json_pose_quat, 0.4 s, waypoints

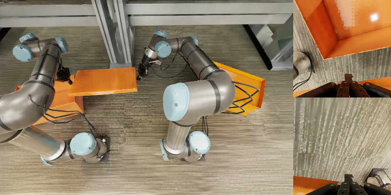R 418 20 238, -36 45 -82, -93 -29 25, 0. L 379 459 252, -28 -39 -87, 96 -10 -26, 0. Camera -185 -36 998, 51 1 -86, -1 -100 -1
{"right": {"position": [0.418, 0.020, 0.238], "rotation": [0.068, -0.747, 0.592, 0.293], "gripper": 0.000}, "left": {"position": [0.379, 0.459, 0.252], "rotation": [0.047, 0.701, 0.668, -0.246], "gripper": 0.000}}

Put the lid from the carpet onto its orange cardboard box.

{"right": {"position": [0.416, 0.058, 0.237], "rotation": [0.080, -0.753, 0.585, 0.290]}, "left": {"position": [0.371, 0.491, 0.254], "rotation": [0.057, 0.701, 0.671, -0.235]}}
